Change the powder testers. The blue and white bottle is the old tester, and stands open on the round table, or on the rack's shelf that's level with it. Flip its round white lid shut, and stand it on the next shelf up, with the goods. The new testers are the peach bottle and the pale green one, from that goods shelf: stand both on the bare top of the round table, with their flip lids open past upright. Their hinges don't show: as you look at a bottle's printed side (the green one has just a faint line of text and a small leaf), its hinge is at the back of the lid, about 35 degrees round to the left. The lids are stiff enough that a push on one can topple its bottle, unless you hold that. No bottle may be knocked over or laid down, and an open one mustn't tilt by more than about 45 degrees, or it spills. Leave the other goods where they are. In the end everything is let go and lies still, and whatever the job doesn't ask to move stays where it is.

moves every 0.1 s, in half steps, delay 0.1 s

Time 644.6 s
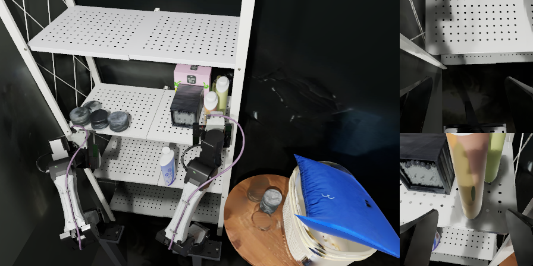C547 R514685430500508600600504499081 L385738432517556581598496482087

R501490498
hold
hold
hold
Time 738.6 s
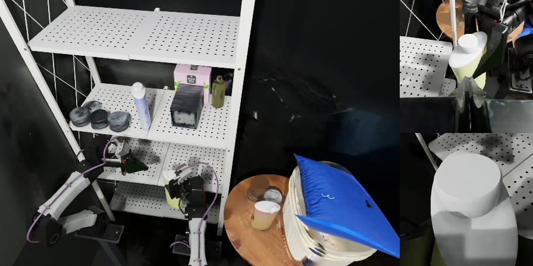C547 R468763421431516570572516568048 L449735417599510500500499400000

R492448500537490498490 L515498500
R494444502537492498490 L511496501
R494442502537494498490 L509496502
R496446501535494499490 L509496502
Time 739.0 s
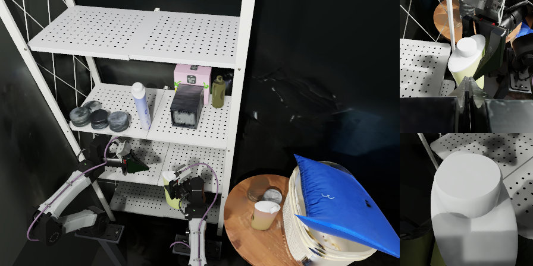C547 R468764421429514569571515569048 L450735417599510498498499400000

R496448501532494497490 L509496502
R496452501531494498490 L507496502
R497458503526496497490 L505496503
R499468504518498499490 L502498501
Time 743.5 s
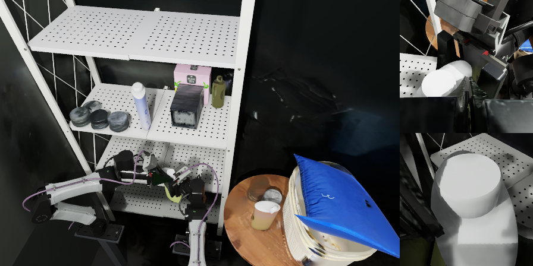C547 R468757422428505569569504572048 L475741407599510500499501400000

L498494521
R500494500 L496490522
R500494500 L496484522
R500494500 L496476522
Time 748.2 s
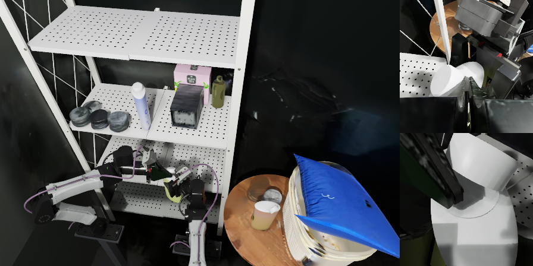C547 R468757422428505569570504572048 L474739411599510500500501400000

L508488535
L508486535
L508492527
L506494521
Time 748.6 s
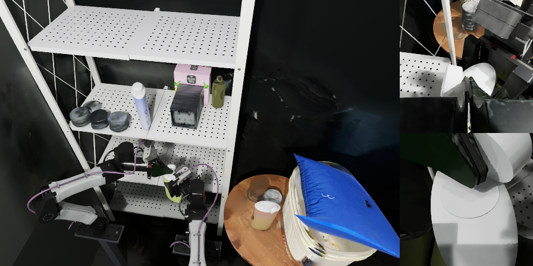C547 R468757422428505570570504572048 L474738415599510501501501400000

L505494519
L506492523
L507494525
L507494525
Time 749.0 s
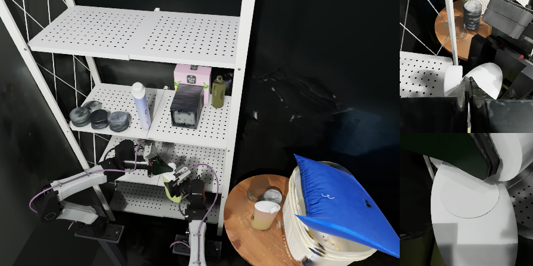C547 R468757422428505570570504572048 L474738418599511500500500400000

L506492523
L506492523
L506492523
L504492522
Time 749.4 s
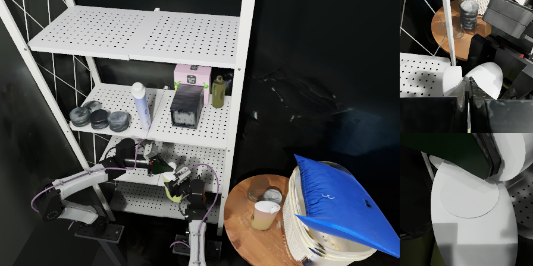C547 R468757422429505570570504571048 L475738418599511497498499400000

L504492522
L504492522
L503492520
R495498497 L503492518504496499500
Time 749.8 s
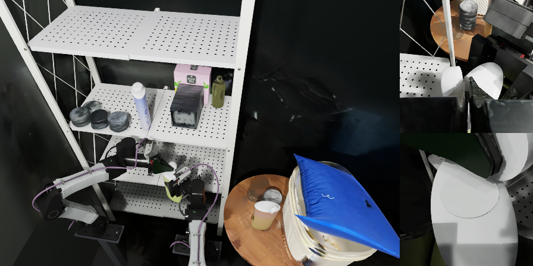C547 R468757422429505571571504571048 L475738418599511497497499400000

R495498495 L500496515
R495498497 L502502506
L501508498
L503508495
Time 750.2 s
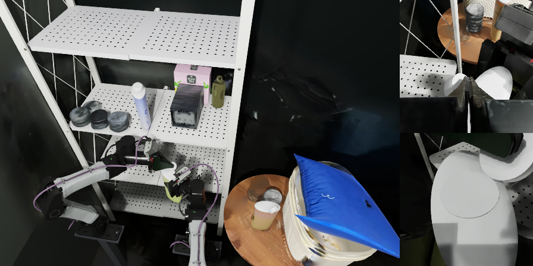C547 R468757422428505570570504571048 L475736421600510500500502400000

L502508493
L502508491
L502506491
L500508492
L500506494
L500506494
L500508494
L498506494
L498504484
L499502473
L490498465
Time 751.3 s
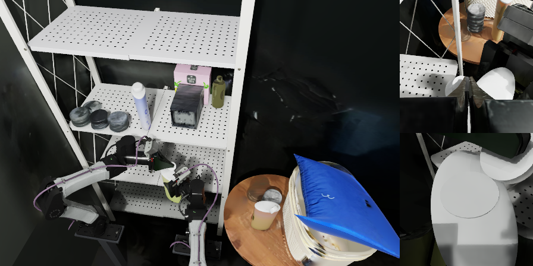C547 R467757421428505569569504572048 L475736421599510500500502400000

R502498501 L479494462
R502498501 L444490472
R502498501 L422492480496500501500
R503500503 L413500485492502502500
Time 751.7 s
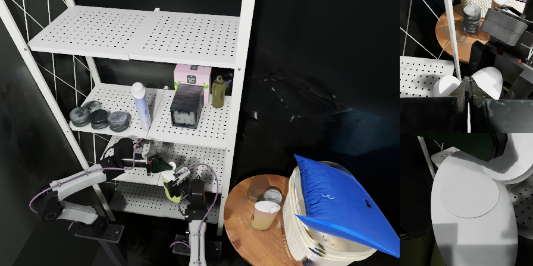C547 R467757421428505569569504572048 L472735418600509500500503400000

L434508485493506504500
L447514473491512505500
L455516471491514505500
L451514474493512504500
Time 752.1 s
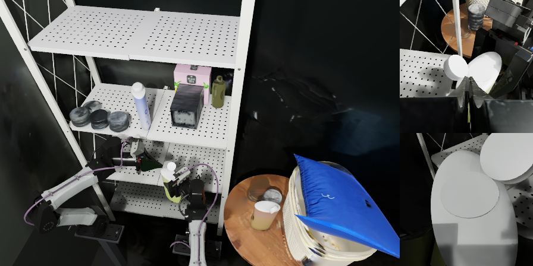C547 R467757421428505569569504572048 L463733419600508503502502400000

L457508473495512504500
L463508471495512504500
L469510471495512504500
L470510475495510504500
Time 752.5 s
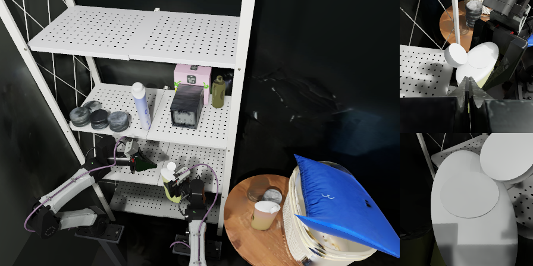C547 R467757421428505569569504572048 L457733419600508501501501400000

L472508475495510504500
L473508476497510503500
L475506476496510501500
L481504476496508501500
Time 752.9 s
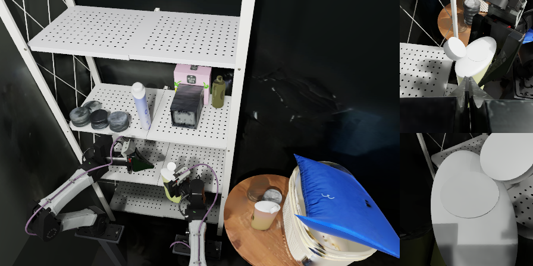C547 R467757421428505569569504572048 L454734419600509500500500400000

L485506475496508501500
L489508476497508503500
L490508478497506503500
L490508480497506503500
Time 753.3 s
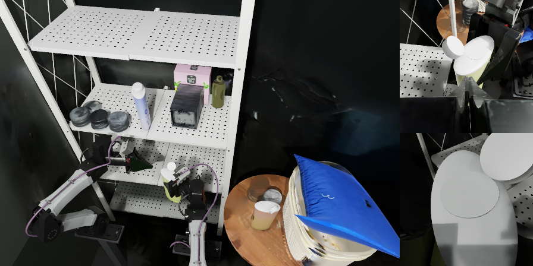C547 R467757421428504569569504572048 L453733418600509499499500400000

L491506482496506501500
L491504484
L495506489
L498506494
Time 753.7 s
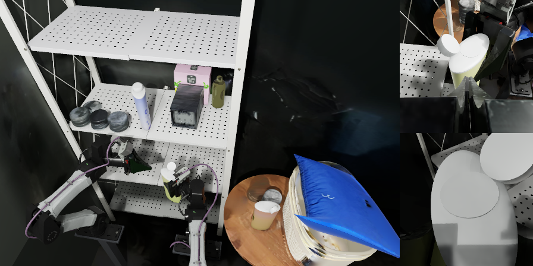C547 R467757421428504569569504572048 L452734416600509496496500400000

L499504498
hold
hold
hold
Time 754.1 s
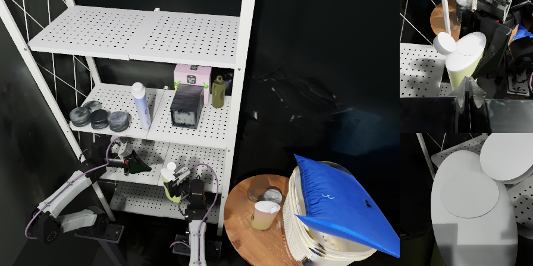C547 R467757421428504569569504572048 L452734415599509496496499400000

R511500501498510501490
R520498505498520499490
R534500509496534499490
R543508513492544500490
R550514515487550499490
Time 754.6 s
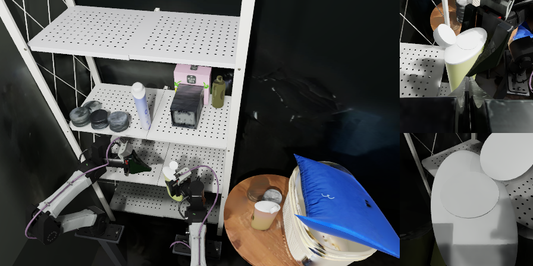C547 R470755422435502576576501565048 L452734415599509496496499400000

R559518517485556500490
R566518519486560502490
R569518518486564502490
R575516514488566501490
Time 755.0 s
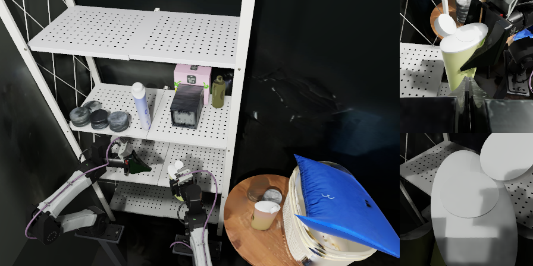C547 R476754424453502588588501547048 L452734415599509496496499400000

R580512511490568501490
R588506504492570502490
R593502499495570504490
R595500490497570503490
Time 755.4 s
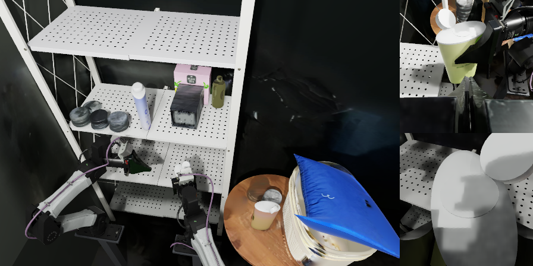C547 R484756425478506597597501522048 L452734415599509496496499400000

R595502484497570503490
R595504477496568501490
R601506474496570501490
R602508470496570501490
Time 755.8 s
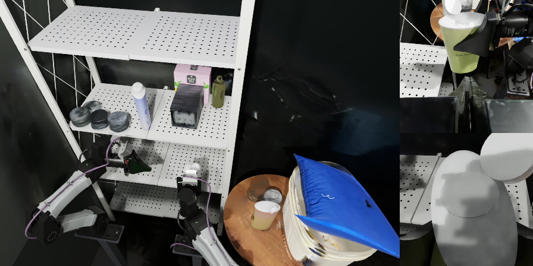C547 R495756423506505600600502494048 L452734415599509496496499400000

R599510466496568499490
R594512465494566500490
R592514464493564498490
R587518463491562496490
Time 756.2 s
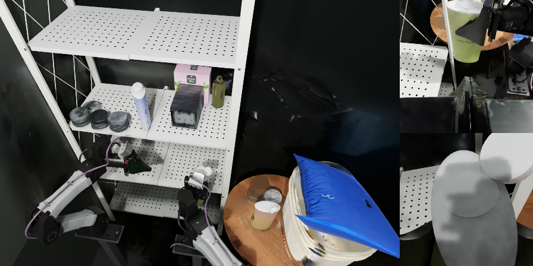C547 R510754418538503592592507461048 L452734415599509496496499400000

R583524464488562493490
R583526464485562492490
R582526465483560492490
R588526467486556494490
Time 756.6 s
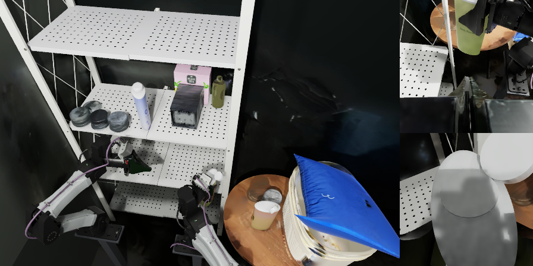C547 R520755414561504579579508439048 L452734415599509496496499400000

R594526472486552494490
R574524481488538495490
R562534499484522494490
R561546516480510495490
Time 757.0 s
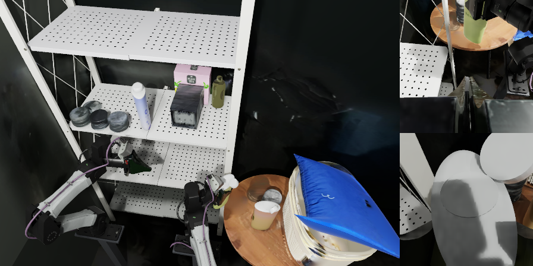C547 R536753407584503555554511417048 L452734415599509496496499400000

R572552521479510498490
R548548524479502498490
R543542534484494500490
R551540535490494501490
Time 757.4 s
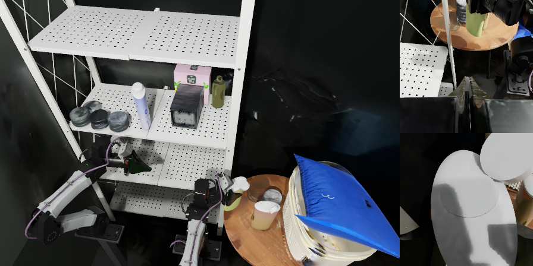C547 R548756406590505543543506410048 L452734415599509496496499400000

R574540527492504500490
R554538522492500500490
R541544528496494499490
R537548529498492499490
